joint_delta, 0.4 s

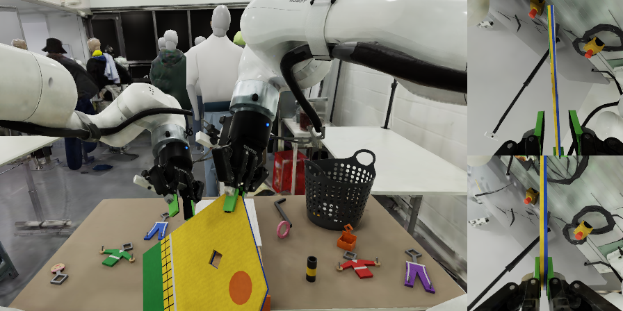R joints 7 -24 32 -111 47 71 1, 121 -4 368, -60 24 -77, 48 -66 -58, 9. L joints -9 -11 -17 -117 -43 61 -84, 198 102 311, -85 -21 -49, 49 -65 -57, 30. Camera -309 -14 611, 94 1 -34, 1 -100 -2

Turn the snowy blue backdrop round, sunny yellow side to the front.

R500500500500500500500491 L499496497488488502497500
